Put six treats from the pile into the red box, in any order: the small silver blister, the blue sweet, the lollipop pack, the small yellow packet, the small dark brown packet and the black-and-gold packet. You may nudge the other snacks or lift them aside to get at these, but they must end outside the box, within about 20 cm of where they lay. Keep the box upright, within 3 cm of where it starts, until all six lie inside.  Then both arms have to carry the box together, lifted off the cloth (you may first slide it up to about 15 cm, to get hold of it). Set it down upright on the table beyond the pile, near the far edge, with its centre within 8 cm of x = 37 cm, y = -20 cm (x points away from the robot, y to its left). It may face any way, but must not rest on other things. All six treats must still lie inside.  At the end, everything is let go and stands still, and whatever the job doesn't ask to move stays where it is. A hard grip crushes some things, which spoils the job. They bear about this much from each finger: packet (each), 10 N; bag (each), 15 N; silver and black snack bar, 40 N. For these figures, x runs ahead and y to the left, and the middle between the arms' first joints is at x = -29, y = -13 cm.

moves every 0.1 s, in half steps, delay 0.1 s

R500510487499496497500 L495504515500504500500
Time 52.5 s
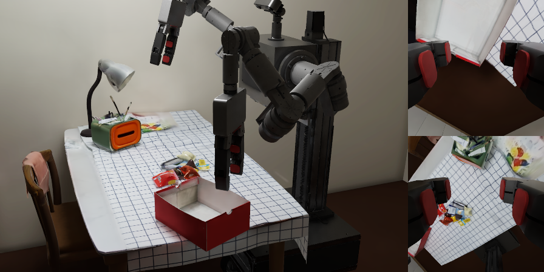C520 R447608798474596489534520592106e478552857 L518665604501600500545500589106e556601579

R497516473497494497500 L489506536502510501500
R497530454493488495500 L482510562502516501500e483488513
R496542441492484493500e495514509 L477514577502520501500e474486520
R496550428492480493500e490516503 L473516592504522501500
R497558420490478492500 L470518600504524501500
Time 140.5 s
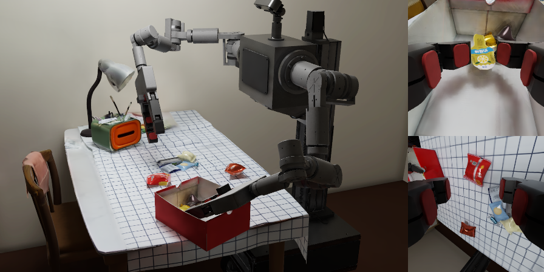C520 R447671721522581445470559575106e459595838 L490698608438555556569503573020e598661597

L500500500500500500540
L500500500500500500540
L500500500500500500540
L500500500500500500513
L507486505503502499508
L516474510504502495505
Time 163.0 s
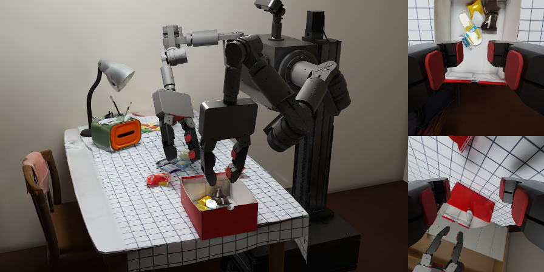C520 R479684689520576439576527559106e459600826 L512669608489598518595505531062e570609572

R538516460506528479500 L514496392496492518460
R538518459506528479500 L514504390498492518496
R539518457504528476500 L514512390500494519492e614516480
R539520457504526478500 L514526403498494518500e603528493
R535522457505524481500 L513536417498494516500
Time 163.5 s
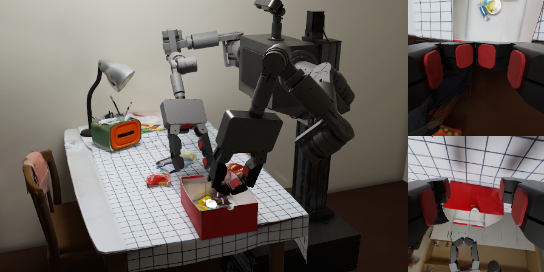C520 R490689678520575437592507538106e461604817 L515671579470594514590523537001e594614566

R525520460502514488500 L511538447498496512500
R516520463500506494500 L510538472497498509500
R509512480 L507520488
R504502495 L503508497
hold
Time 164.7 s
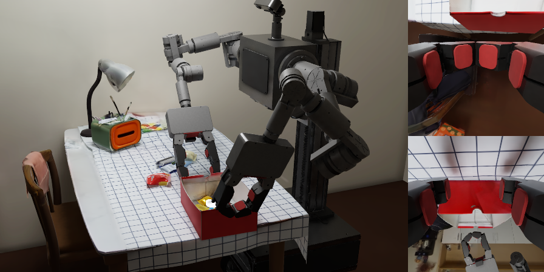C520 R494694670520575436595500530106e463608809 L516686573465593513589528536001e606628570

R504508489 L492560516501502498500
R506508489 L494548517
R506508489500502500500 L494536517501502498500
R503506491 L495530515
R503506492 L495524515
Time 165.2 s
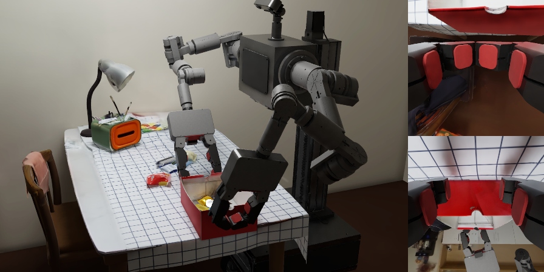C520 R495696667520575436596500529106e464609806 L514698577466593514590527535001e605634573

R504504489 L495514515
R504500484 L496504518e488514509
R504500484 L496500518e487512508
R505500487 L496500518
R504498489 L495498513
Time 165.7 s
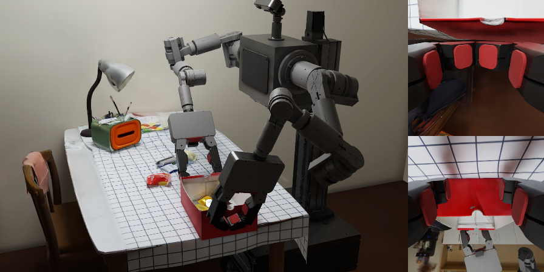C520 R496697664520575436596500529106e466610803 L513700582466593515590527535001e604637574

R503498491 L495496513
R502496494 L495496513
R501494496 L494496511
R501494498 L492494510
R501494498 L491494512
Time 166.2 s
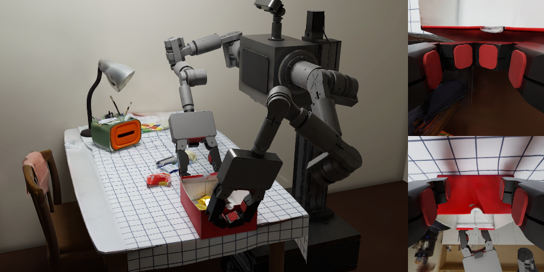C520 R497697663519575437596500529106e466609802 L512699584467593514590527534001e602637574

R501490498 L494490511
R501486498 L496486511
R501478498 L497478509e481498500
R501470496 L497472509e477494498
R501462496 L497466508
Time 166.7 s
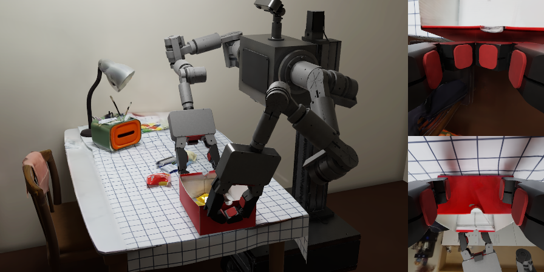C520 R496693664519576438596501530106e466607802 L511694585467594513590527534001e599635573

R503458497 L498462506
R502458494 L498462506
R502462494 L500464506
R501472496 L500474506
R501480496 L498484506
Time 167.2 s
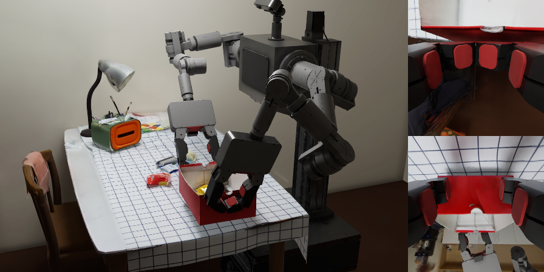C520 R495685664519576438596501530106e465602801 L511685585467593513590527534001e596631571

R501488496 L498492506
R504492495 L501498504
R504494495 L499500504
R502496494 L498500506
R502496494 L498498506
R502496494 L499498504
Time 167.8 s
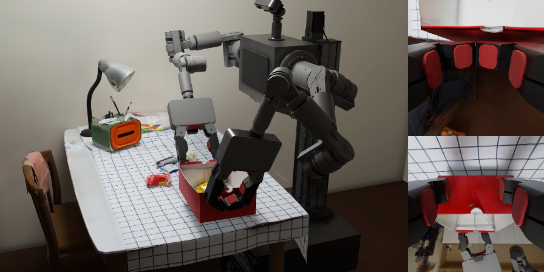C520 R496684664519576438596500530106e465601802 L511684585467594513590527534001e595629571

R504496495 L500500506
R503494497 L500500506
R501496496 L499500504
R502496494 L498500506
R502494494 L498500506
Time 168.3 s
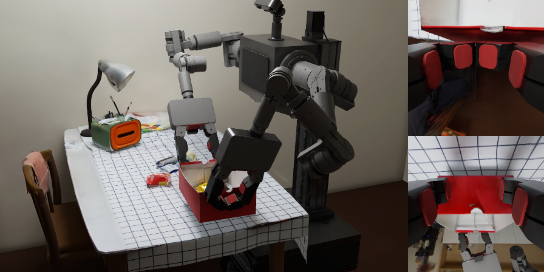C520 R496683664519576438596500529106e465601802 L511684585467593513590527534001e594629571

R504496495 L499500504
R496492501 L488496509
R490488505501502498500 L480492514499498502500
R481484510501504498500 L469486521501500504500
R477482515500504500500 L461484524
R468482523502504501500 L451482529501500504500
R463482527502504501500 L447482534500500506500
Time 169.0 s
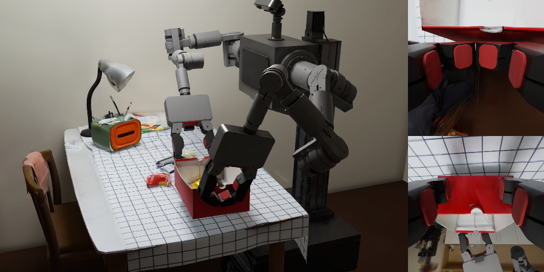C520 R490681669517577439596500527106e464599806 L503681590465593512590529532001e588628571

R455484530502506501500 L439486540499500508500
R451488535503506499500 L431490545501500509500
R445492542503506499500 L422492551501502509500
R437494545502508501500 L416494555500502511500
R436494547502508501500 L412494555500502513500
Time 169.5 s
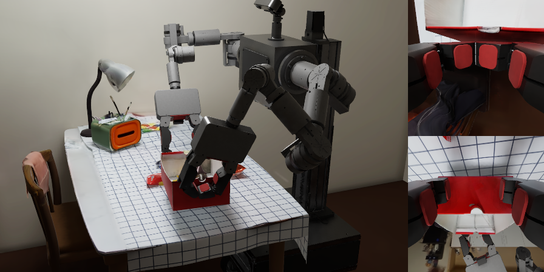C520 R475679680513579441598500522106e461596815 L484679600458590512588537529001e576628575

R436494547502506501500 L412494555500502511500
R434494548502506501500 L413494558500502511500
R434494548503508499500 L413494558500502511500
R434494546504508499500 L412494560500502511500
R436496547504508501500 L411494557502502511500
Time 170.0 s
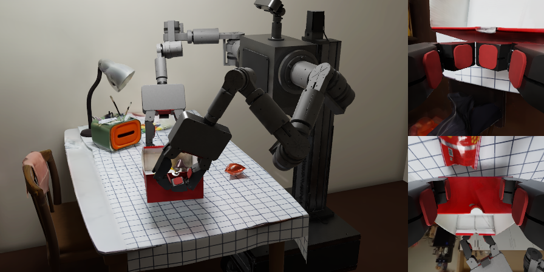C520 R457678695509582443599500515106e459594826 L461679614450586511585546524001e563631583

R436496547502506501500 L411494557502502511500
R434496546503506499500 L412494560502502511500
R435496545503508499500 L412494560502502511500
R437494545502508501500 L413494558500502511500
R437494545504506501500 L415494559503504510500
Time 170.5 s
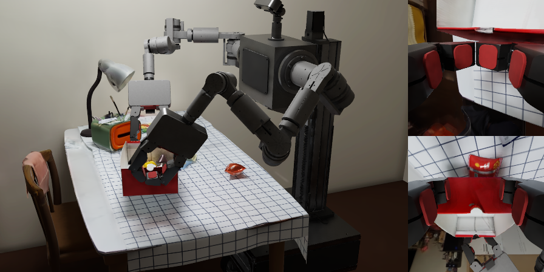C520 R440678709505584446600500508106e459592833 L438678627442581512581555520001e552632593

R437496545504506499500 L414494560503504510500
R437496545503506499500 L412492560502502511500
R436496547502506501500 L412492562502502511500
R438496543502506501500 L414492560502502511500
R438496541503506499500 L417492559502504511500
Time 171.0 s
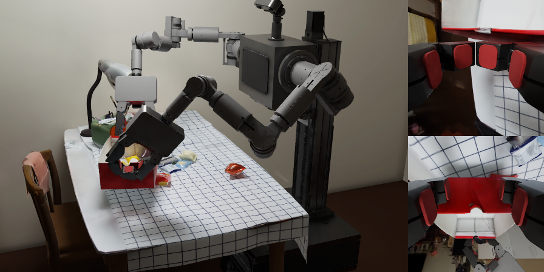C520 R422678723501586449600499502106e459591835 L415678641435575514576563517001e542630604

R444496537503506499500 L425494556503504510500e473484535
R449496535502506501500 L432494554505502508500
R457504529502504501500 L441502545504500508500
R464512523502502501500 L450510539504502508500
R473520516 L463516531504502506500
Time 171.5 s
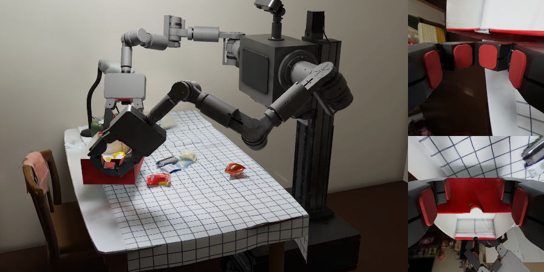C520 R408679733499587451600499496106e459591834 L397679652430569517571569514001e536628613

R480524510500502500500 L471520526
R488522504 L480518520
R494518500 L490516516
R499508496 L496508511
R500498494 L497502508
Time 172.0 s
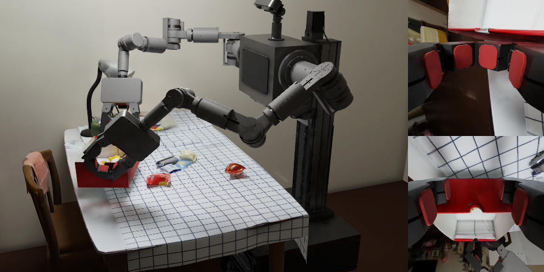C520 R405684736498588452600499495106e459593833 L393683655429568517570570513001e535628617

R500496494 L498498506
R503498492 L500498506
R503498492 L500498506
R503496492 L501498509
R502498494 L499498508
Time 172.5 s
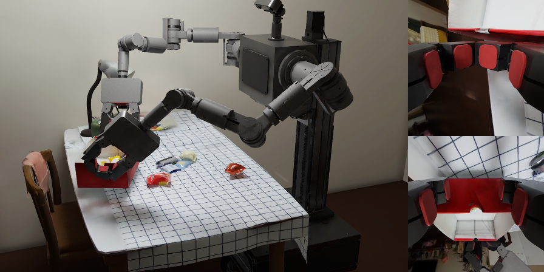C520 R405684736498588452600499494106e459593834 L393684655429568517570570513001e535628617

R500498494 L500498506
R501496492 L500496506e503498492
R502498494 L500498506
R502498494 L499498508
R501496492 L499498508
R503498492 L500498506
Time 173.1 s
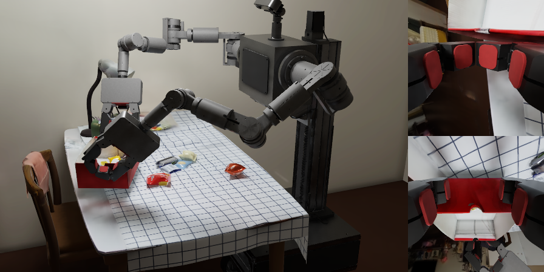C520 R405684736498588452600499495106e459593834 L393684655429569517571570513001e535628617

R502498494 L500498506
R500496494 L499498508
R501502492 L502504507
R503510492 L504510506
R503518492 L502518507
R502526494 L502528507
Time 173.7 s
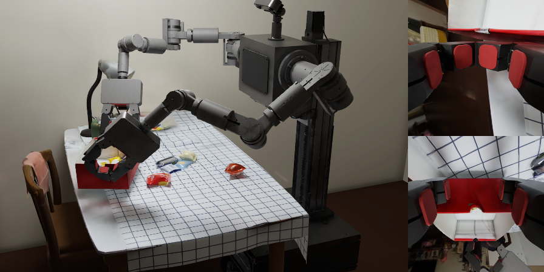C520 R405687736498588452600499495106e459594834 L393686655429568517570570513001e536629616

R502528494 L500528506
R501524492 L501526504
R500518494 L499520496
R500514494 L498514487
R502510494 L500508487
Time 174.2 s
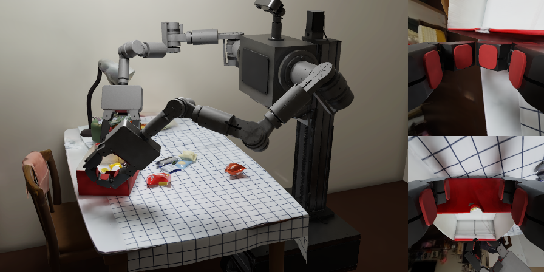C520 R405693735498587452600499495106e459597834 L393692654429568518570570514001e537632616

R501508496 L506508489
R501506498 L504508489
R502504501 L500508487
R502502507 L500506483
R501504515 L501504479e507496481
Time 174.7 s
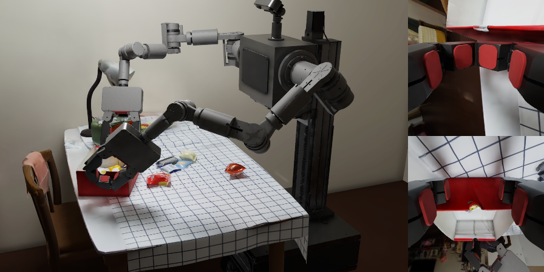C520 R406693734499587451600500496106e459598835 L394693653429567520570570515001e538633614

R501498522 L499498472
R500492530 L500496466
R499474525 L503474474499500502540
R500460519 L508458484499500502540
R500444513 L506444483500500500540
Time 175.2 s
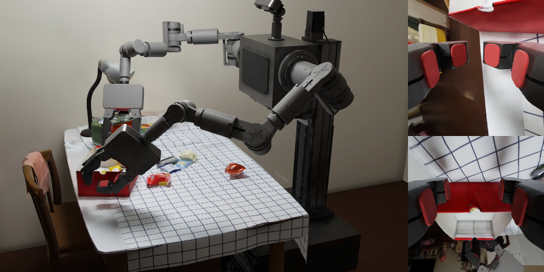C520 R406689740499587451600500497106e459596840 L395689645429567519570570515047e539630609

R499434508 L501434479500500500540
R499432504 L499434485500500500540
R501438503 L500438489500500500532
R502454501 L500454494500500500540
R501468498 L500468494500500500508
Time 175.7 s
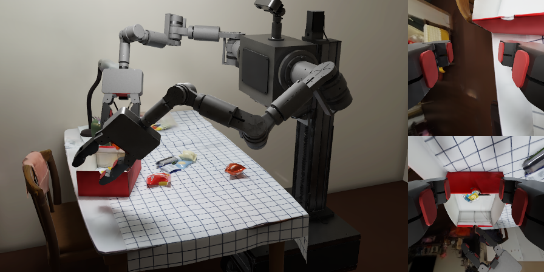C520 R405672741498587450600501497106e460589840 L394672642428567519570570515106e537623606

R500484500 L499482497
R500496500 L500496500
hold
hold
hold
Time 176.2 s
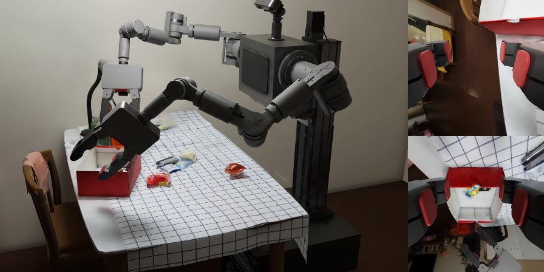C520 R405670741498586450600501497106e460587839 L394670642428567519569570515106e537621606

hold
hold
hold
hold
hold
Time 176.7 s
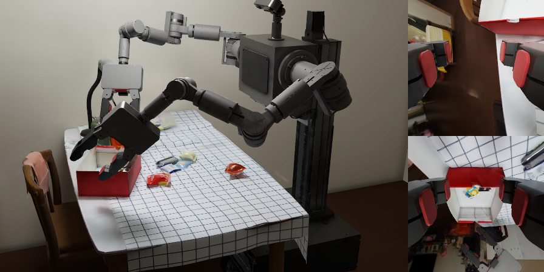C520 R405670741498586450600501497106e460587839 L394670642428567519569570515106e537621606

hold
hold
hold
hold
hold
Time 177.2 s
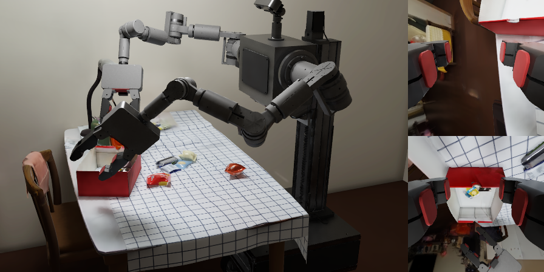C520 R405670741498586450600501497106e460587839 L394670642428567519569570515106e537621606

done
